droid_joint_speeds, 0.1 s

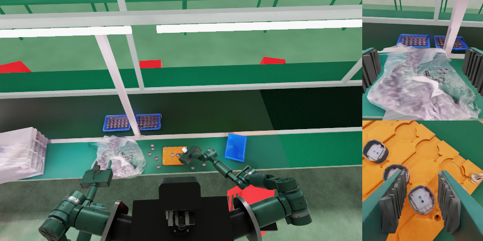R joints -67 93 70 -49 19 31 -19, 520 -29 36, 48 45 -75, 68 -73 0, 30. L joints 116 99 -91 -122 26 28 -24, 363 461 284, 93 -1 -36, 1 -100 4, 80. Camera -137 1 1440, 56 -2 -82, -5 -100 -1

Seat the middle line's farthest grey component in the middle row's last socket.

[-0.03, -0.02, 0.00, -0.07, -0.01, 0.05, 0.03, 0.47, 0.00, 0.00, 0.00, 0.00, 0.00, 0.00, 0.00, 0.01]
